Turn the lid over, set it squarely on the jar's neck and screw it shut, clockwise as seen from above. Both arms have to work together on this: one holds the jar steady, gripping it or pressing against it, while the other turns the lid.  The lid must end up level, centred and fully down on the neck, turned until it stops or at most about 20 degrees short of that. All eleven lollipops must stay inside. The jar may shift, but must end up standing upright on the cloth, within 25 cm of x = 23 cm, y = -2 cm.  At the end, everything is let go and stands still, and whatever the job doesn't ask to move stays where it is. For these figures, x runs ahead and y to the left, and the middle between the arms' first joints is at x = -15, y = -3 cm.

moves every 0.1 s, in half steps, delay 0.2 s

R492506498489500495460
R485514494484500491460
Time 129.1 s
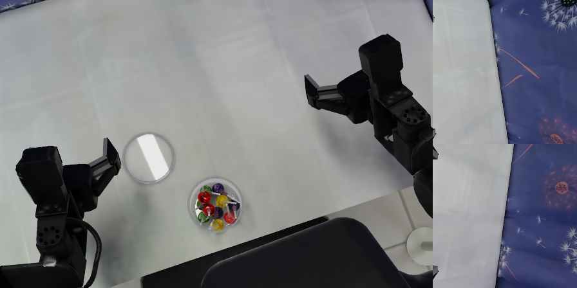C581 R550722321463559572588499547106e601716218 L447721288489557582599500513107e463716173

R482492503491500495460
R481512494482500490460e552490605
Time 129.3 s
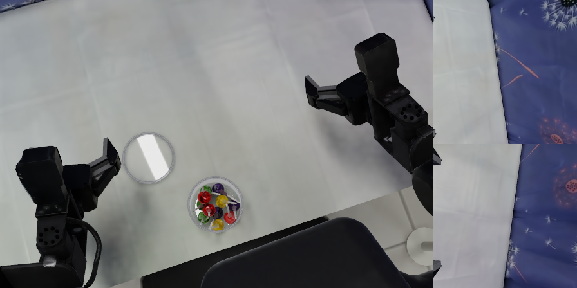C581 R549724320465564568588499547089e600717222 L447721288489557582599500513107e463716173

R480522496475502484461e547488629
R460532488470502483473e532486631
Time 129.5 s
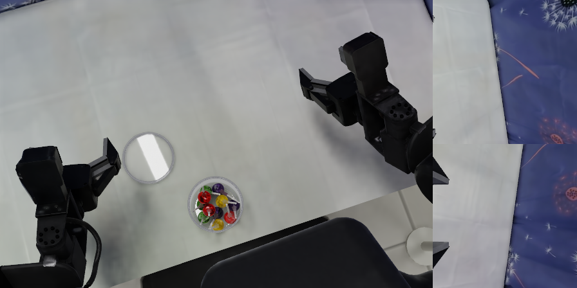C581 R545724319464566566588499548061e600717226 L447721288489557582599500513107e463716173

R447538480466502481488e526482631
R454538480467502484500e525480612
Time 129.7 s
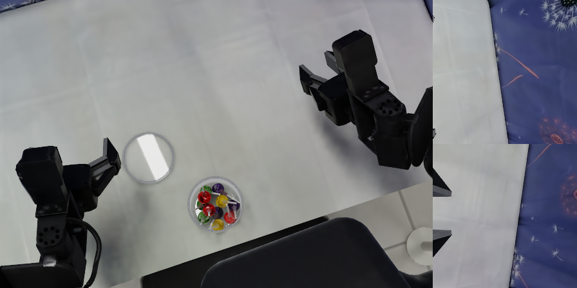C581 R543726319466569564588499548035e603717233 L447721288489557582599500513107e463716173

R452548477466500481500e512480600
R446554478472498481500e514474594
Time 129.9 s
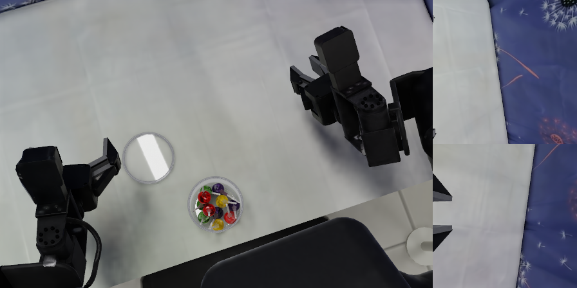C581 R538728317469575559588500547028e605716241 L447721288489557582599500513107e463716173

R447542480481498488500
R450536479483496489500
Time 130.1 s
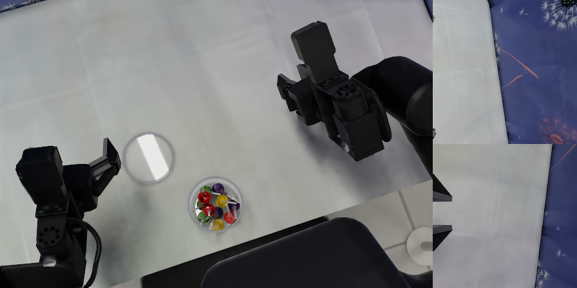C581 R533733315474583550589500546028e606713251 L447721288489557582599500513107e463716173

R446538480481498488500e515442609
R458532487487498488500e502450590
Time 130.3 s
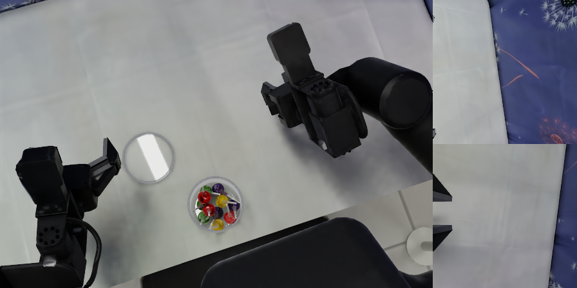C581 R528737313477587543589501546028e608710259 L447721288489557582599500513107e463716173

R460530488487496488500
R449536483481498488500
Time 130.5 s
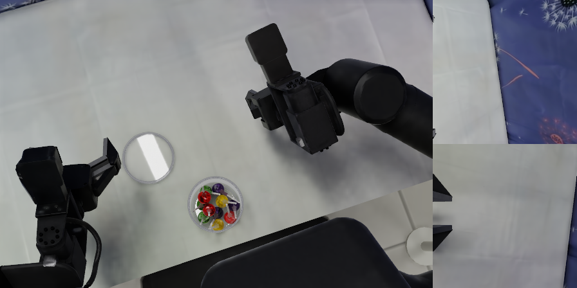C581 R522741311480591537589501546028e609705269 L447721288489557582599500513107e463716173

R461526490486498490500e467468561
R459524490486498490500
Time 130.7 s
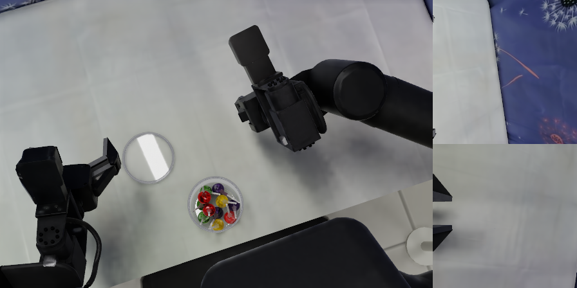C581 R518745308483594531588500547028e607702276 L447721288489557582599500513107e463716173

R450534485479500487500
R464522489486498492500
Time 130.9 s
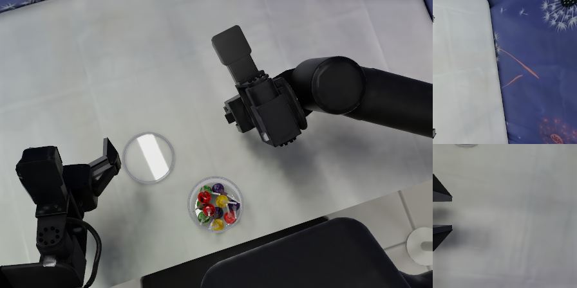C581 R514748307487596525588500547028e602699282 L447721288489557582599500513107e463716173

R466520494488498492500
R455530484480500490500e436482531
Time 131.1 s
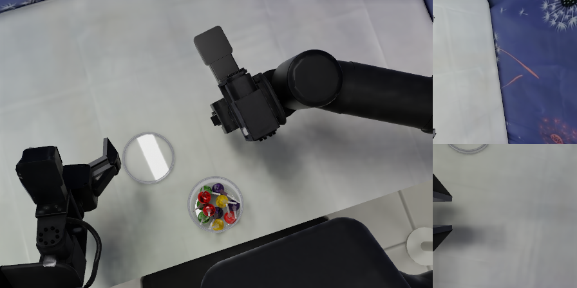C581 R509751305490598518588500547028e596697286 L447721288489557582599500513107e463716173

R447532482477500487500e423478533
R453530490479500487500
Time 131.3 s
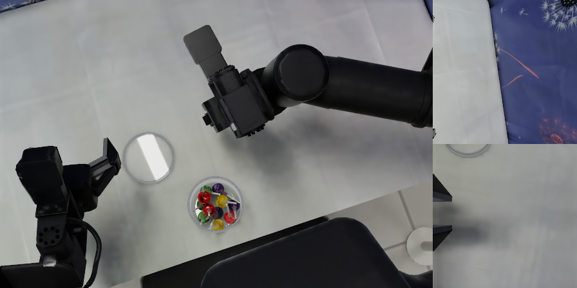C581 R506753304493599512588500547028e591696289 L447721288489557582599500513107e463716173

R455528489488500492500
R458528487e453486511
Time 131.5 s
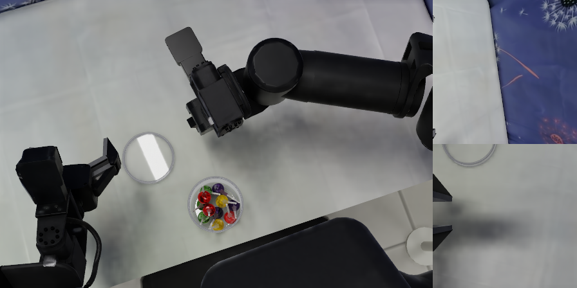C581 R501757302498600503588500547028e584694292 L447721288489557582599500513107e463716173

R460526486e462480514
R467522492
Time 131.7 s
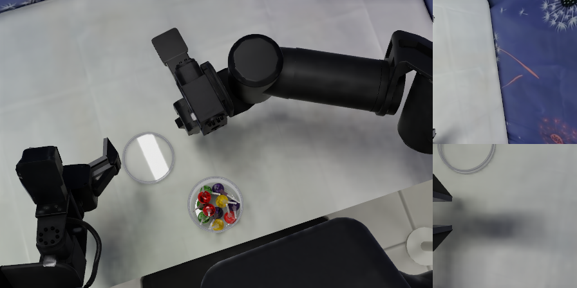C581 R496760301500600499588500547028e578694292 L447721288489557582599500513107e463716173

R469520491
R472518489
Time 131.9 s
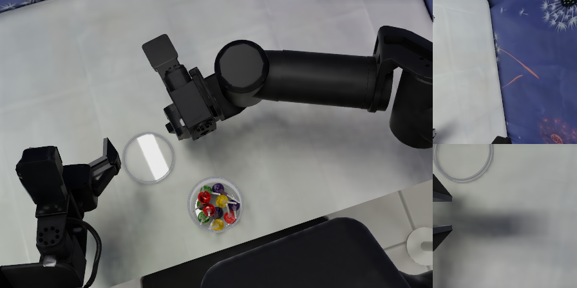C581 R492762300500600500588500547028e574692293 L447721288489557582599500513107e463716173

R483510495e481476515
R487508494e484472518
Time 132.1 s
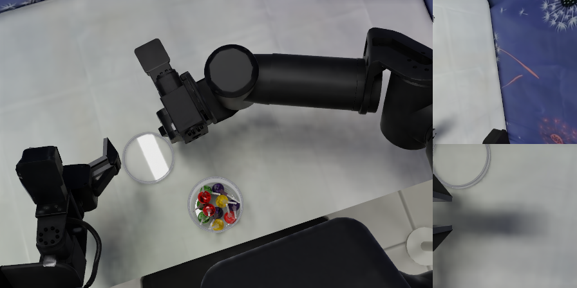C581 R489764299500600500588500547028e571692293 L447721288489557582599500513107e463716173

R489508503
R487508496
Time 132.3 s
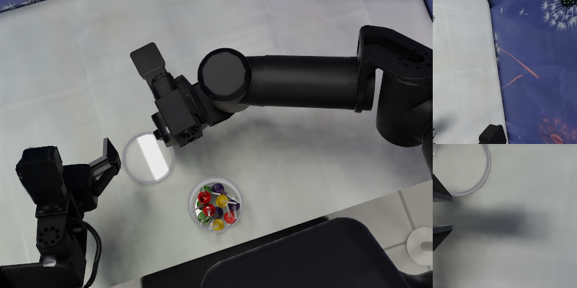C581 R488765298500600499588501547028e568690294 L447721288489557582599500513107e463716173

R487508494
R489508497e485482508
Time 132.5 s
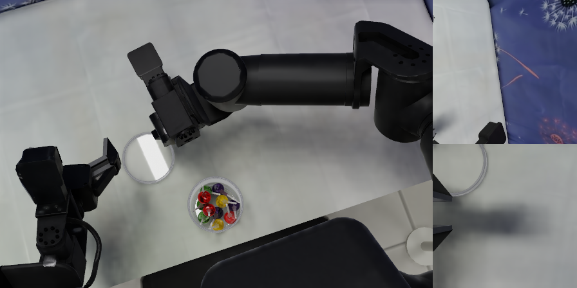C581 R487766298500600500588500547028e567689295 L447721288489557582599500513107e463716173

R489506497e484478512
R491504502
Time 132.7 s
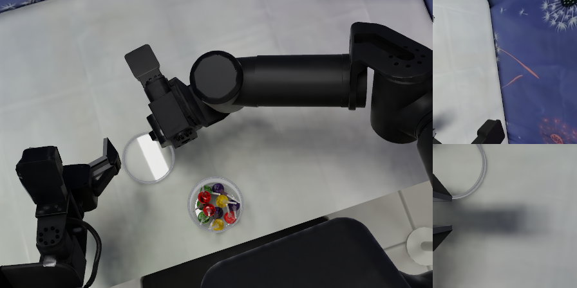C581 R485767297500600499588500547028e566689295 L447721288489557582599500513107e463716173

R490506497
R495504496
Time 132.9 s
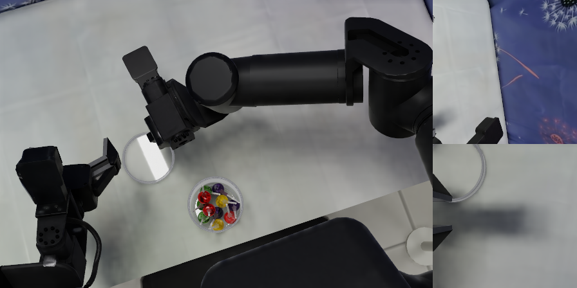C581 R484767297500600500588500547028e564687296 L447721288489557582599500513107e463716173

hold
hold
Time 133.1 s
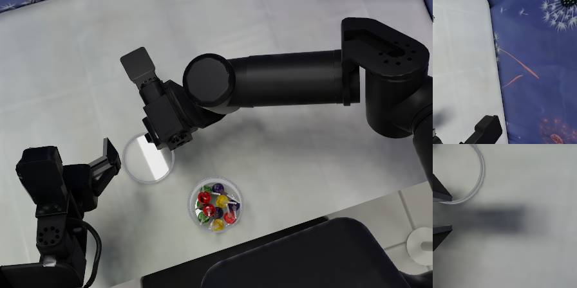C581 R484768297500600500588500547028e563687296 L447721288489557582599500513107e463716173

hold
R495510494
R491520489
R490524484
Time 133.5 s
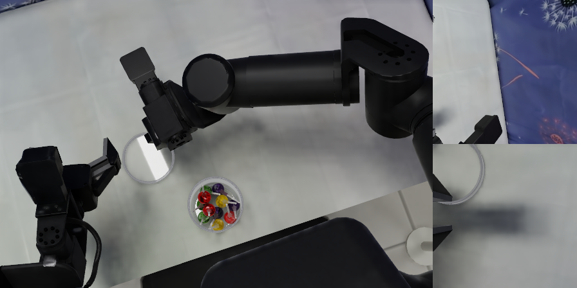C581 R483768297500600500588500547028e563687296 L447721288489557582599500513107e463716173

R492522485
R495514490
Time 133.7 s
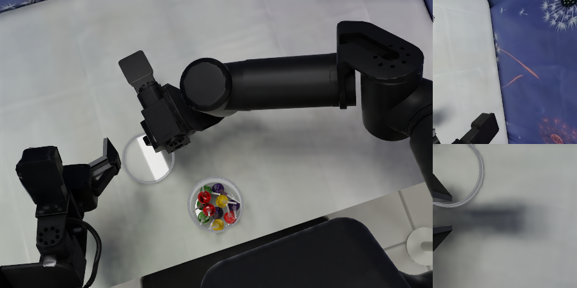C581 R482770295500600500588500547028e562687295 L447721288489557582599500513107e463716173

R496512493
R497512497e491494502
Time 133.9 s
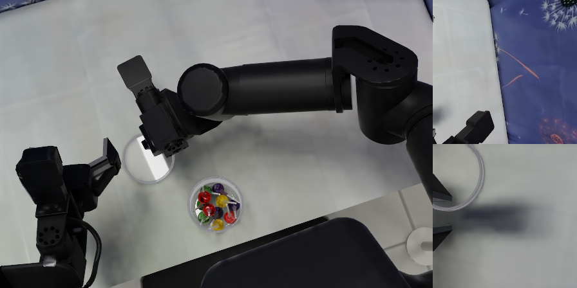C581 R482772294500600500588500547028e561688294 L447721288489557582599500513107e463716173

R497514495e491494502
R498510499
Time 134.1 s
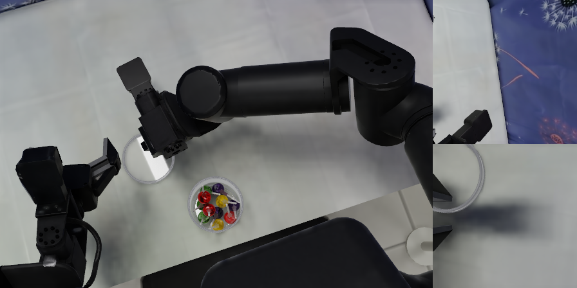C581 R481774293500600500588500547028e560688293 L447721288489557582599500513107e463716173

R498510499
R500510500
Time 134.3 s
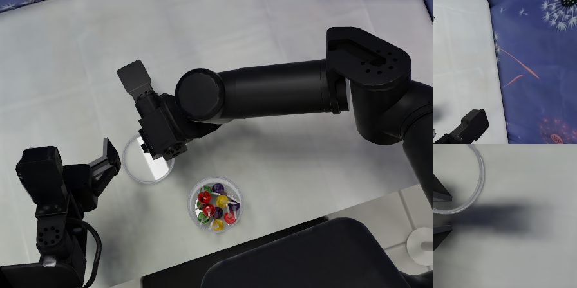C581 R481775293500600500588500547028e559688294 L447721288489557582599500513107e463716173

R500508500
R499506498
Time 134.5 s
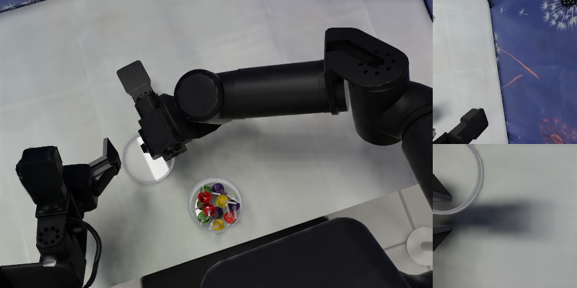C581 R481776293500600500588500547028e559688293 L447721288489557582599500513107e463716173

R499504498
hold
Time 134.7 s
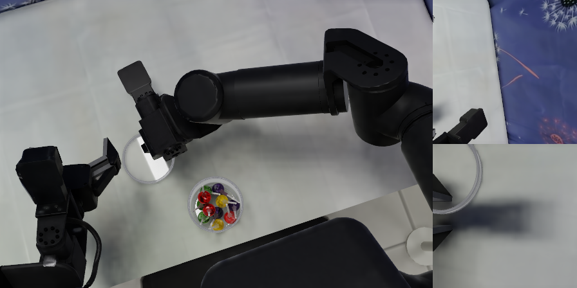C581 R481776293500600500588500547028e558688293 L447721288489557582599500513107e463716173

hold
hold
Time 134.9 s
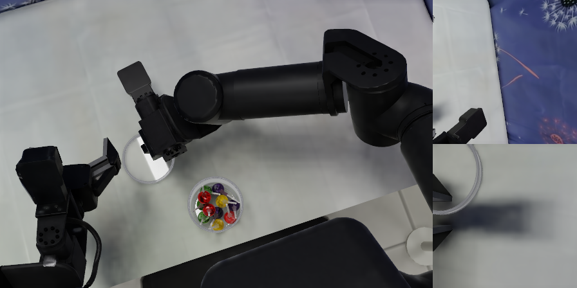C581 R481777293500600500588500547028e558688293 L447721288489557582599500513107e463716173

R501500498500498500471 L505500504503510497500
R501500498500498500471 L510502507508522494500
R502502501500500500482 L514508508508524494500
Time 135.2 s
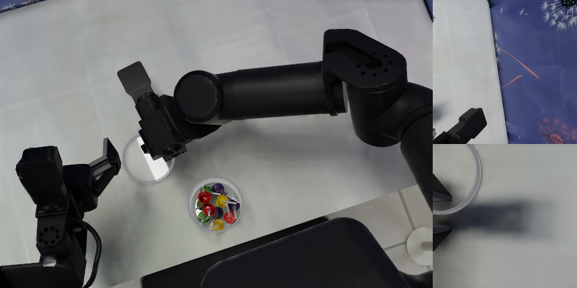C581 R481777293500600500588500547023e558688293 L448720288491556582599499512107e463716172

R504502501 L522514511507524492500
R503494503496502505500 L534512519509524492500e449478481
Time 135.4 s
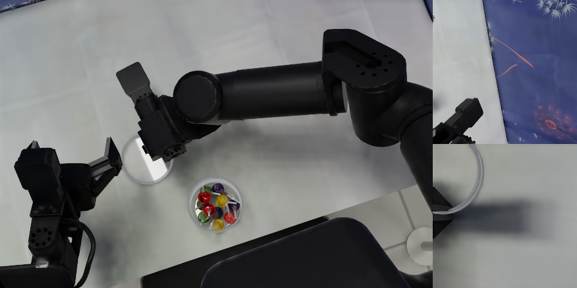C581 R481777293500600500588500548004e558688293 L449720289500553585600496503107e459714169

R503486503494504513500 L539514522508524494500e449480489
R503470509489506524496 L543516523507526492500
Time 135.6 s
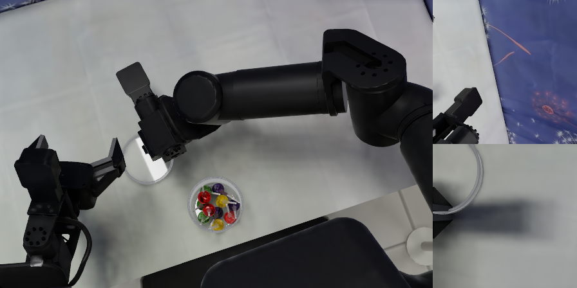C581 R481777293499600499588501548004e559688293 L452721291509549586600493493107e455712167

R504456514485506531496 L543514525509526492500
R513442525482506532496 L541510525511526493500
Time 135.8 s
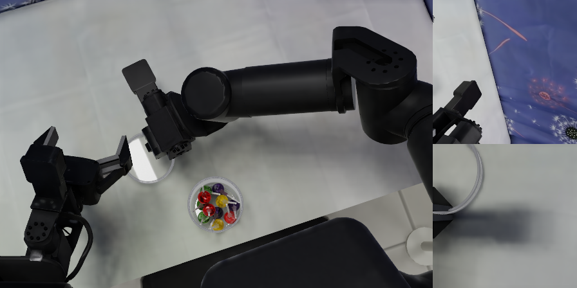C581 R481775293493600496588508546004e563688294 L457722293519546587598490484107e450710166

R515434527482506532496 L541512523509528492500
R516430532484508533496 L537510524509528492500
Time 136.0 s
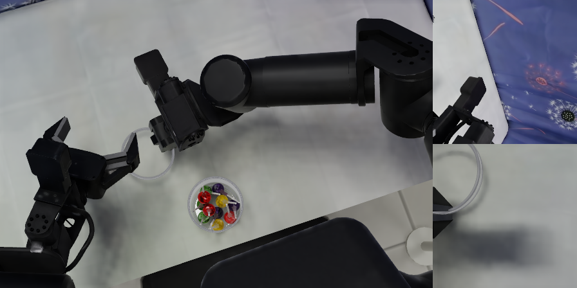C581 R482771294482598490588521543004e571687297 L461723296528542586596488474107e448710167

R514430531484508533496 L533508522509526492500
R514436529483508535496e570496496 L530508519511526493500
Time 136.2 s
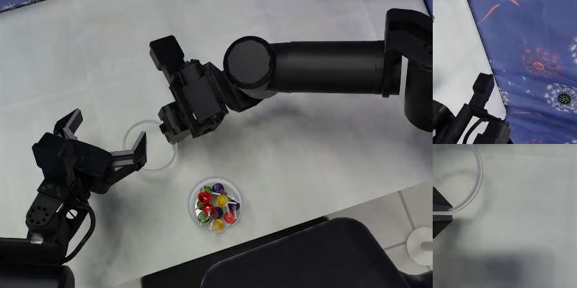C581 R484764297470594484585534540004e579686298 L466723298539538584592486464107e445710169

R513440527483508535496e564500490 L530508519511526493500
R514444523482508532496 L526510518509526492500
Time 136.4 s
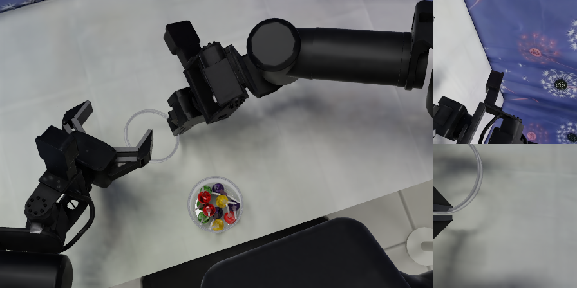C581 R485758299459589479581546535004e586685299 L469724300548534581588485454107e442710172

R512444522484508533496 L526506518509526492500
R512450522483508535496 L528506519511526493500
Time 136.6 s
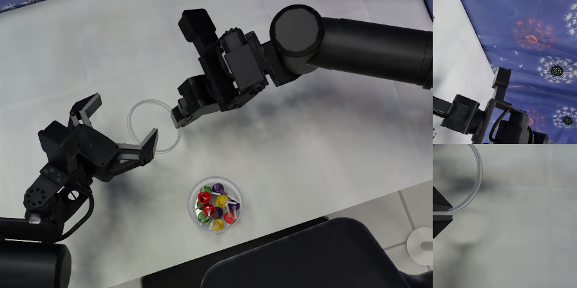C581 R486752301447581475576558529004e592685298 L473725302557529577582484445107e441710175

R513456520481508534496 L534506519511526493500
R510460522482508532496 L542506521509526492500
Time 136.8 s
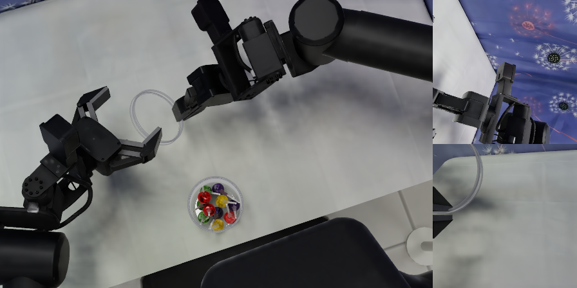C581 R487746303437572471568569523004e597684297 L475725304565524572576484437107e439711179

R509464519485508531496 L546502522509526490500
R507480512490506518496 L529500515506516493500
